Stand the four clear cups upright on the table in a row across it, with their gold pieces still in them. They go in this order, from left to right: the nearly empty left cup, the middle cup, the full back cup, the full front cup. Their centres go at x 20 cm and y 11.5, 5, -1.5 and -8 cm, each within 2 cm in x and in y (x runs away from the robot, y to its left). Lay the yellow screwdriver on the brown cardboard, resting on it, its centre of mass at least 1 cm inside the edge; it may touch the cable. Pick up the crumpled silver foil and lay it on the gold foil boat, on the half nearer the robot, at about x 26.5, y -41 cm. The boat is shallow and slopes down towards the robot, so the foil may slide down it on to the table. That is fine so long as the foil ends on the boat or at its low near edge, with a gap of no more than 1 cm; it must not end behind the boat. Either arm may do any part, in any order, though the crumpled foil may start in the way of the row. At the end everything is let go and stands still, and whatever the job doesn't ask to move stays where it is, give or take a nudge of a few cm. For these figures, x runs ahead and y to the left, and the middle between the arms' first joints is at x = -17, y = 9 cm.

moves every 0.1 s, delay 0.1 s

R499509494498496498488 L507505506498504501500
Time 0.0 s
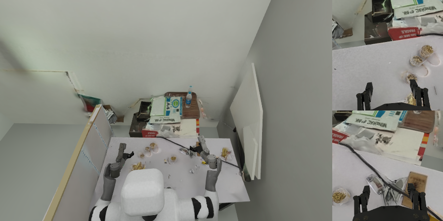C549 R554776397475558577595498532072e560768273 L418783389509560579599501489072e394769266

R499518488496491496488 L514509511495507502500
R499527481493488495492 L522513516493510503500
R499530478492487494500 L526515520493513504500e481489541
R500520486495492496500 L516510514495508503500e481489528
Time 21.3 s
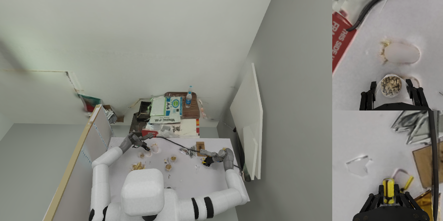C549 R579827380459590514533500595019e594735299 L453820417536590523554500416057e400722338

R500484500 L500484500
R500474501 L499473502
R500469501 L499467503
R500480501 L501476504
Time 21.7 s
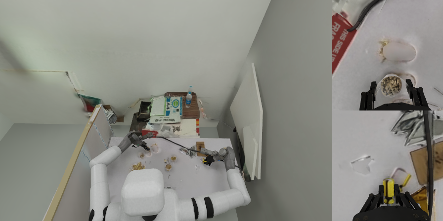C549 R579820380459590513533501595019e596732297 L452814415535591522553499415057e397719337

R500494501 L501488505
L501495503
L501495503
L501495502
L501495503
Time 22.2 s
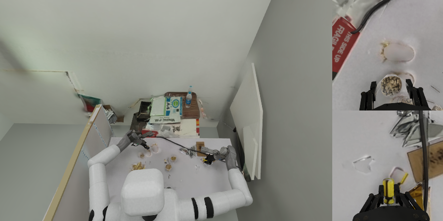C549 R580817380460590514532500595019e598730296 L453811416536591522553500415057e395717337

L500497502
L500498501
hold
hold
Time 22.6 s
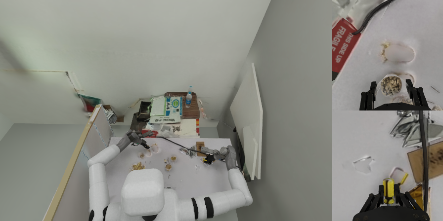C549 R579817380460590514532500595019e598730296 L453810416536590523554500416057e395717337

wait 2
R499500512500505500490 L509501488500501500490
R498501524500510500490 L517502476500503500490
R497500520501508500490 L516502478499504500490
R497500520500508500490 L516503478499504500490
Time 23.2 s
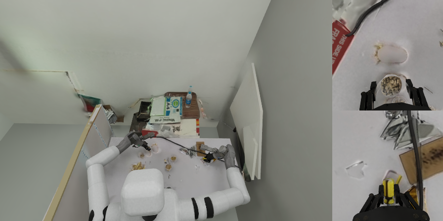C549 R579817385461590517540501592019e596732299 L456810411536590522552500415057e393716336

R498500526500511500490 L518502474500504500490
R496500531501512500490 L523503468499505499490
R498500519501507500490e495499512 L515503479
R498499519500507500490e495498512 L515502480500503500490
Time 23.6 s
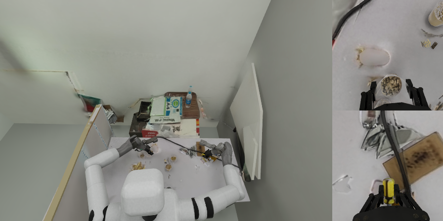C549 R578818395463590522553501585019e592735304 L463810401538591520547500412057e390717335

R501501524499510498490 L518502475500503500490
R496500530501512500490 L524503467499505499490e496512494
R497500519501507500490 L514503479499503500490e497510496
R499499519500507500490 L515503479499503500490
